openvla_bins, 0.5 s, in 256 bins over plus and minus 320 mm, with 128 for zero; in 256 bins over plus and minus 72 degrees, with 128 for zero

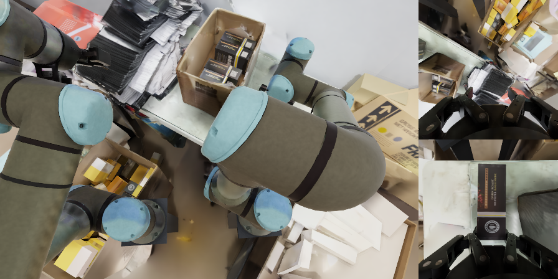R 253 -131 914, -4 42 90, -85 -49 19, 60. L -314 -194 572, -5 -10 99, -100 3 -5, 87. Camera 871, 2 -38 -92

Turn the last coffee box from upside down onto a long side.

128 128 129 130 129 128 255 128 128 128 128 128 128 254
